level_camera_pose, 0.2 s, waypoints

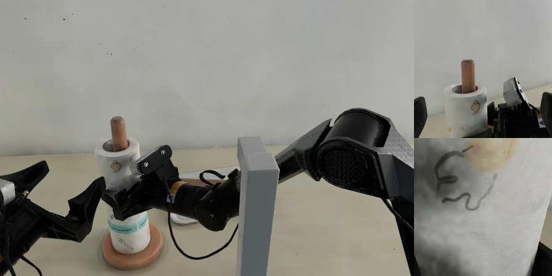R -168 435 579, -84 17 52, 53 2 85, 80. L -201 308 421, 38 -12 92, 92 1 -38, 99. Camera 613, 0 50 87, 100 0 0
R458609395416517552553502585080 L450577355538488592592501462099

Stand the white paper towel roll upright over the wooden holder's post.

R458609395416517552553502585100
